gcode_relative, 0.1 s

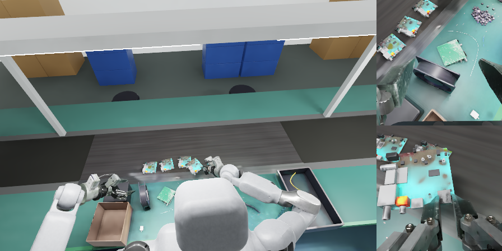R 543 -72 109, 59 38 -71, 53 -85 -1, 17. L 354 331 298, 44 -58 -68, -80 -59 -1, 75. Camera -124 46 1228, 68 -3 -73, -7 -100 -2

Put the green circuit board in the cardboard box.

T1 G91 G1 X-14.3 Y14.0 Z7.6 A-0.1 B0.2 C4.9 S0.0
T2 G91 G1 X12.1 Y-26.5 Z-2.4 A1.7 B1.3 C-7.0 S66.3
